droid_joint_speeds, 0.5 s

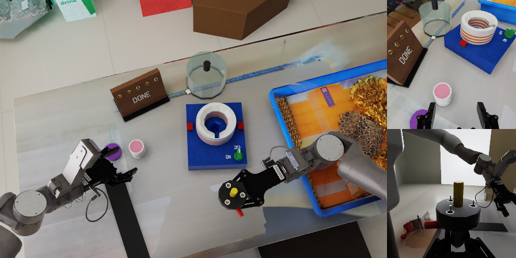R joints 26 64 -63 -93 61 -32 68, 272 -97 165, -15 99 1, 99 15 0, 20. L joints -74 62 105 -98 -63 3 -24, 455 118 105, 33 -77 -55, -92 -40 1, 67. Camera 160 26 985, 34 -11 -93, -31 -95 0

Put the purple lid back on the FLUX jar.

[0.00, 0.00, 0.00, 0.00, 0.00, 0.00, 0.00, 1.00, 0.07, -0.16, -0.09, 0.19, -0.09, 0.25, 0.22, 0.03]
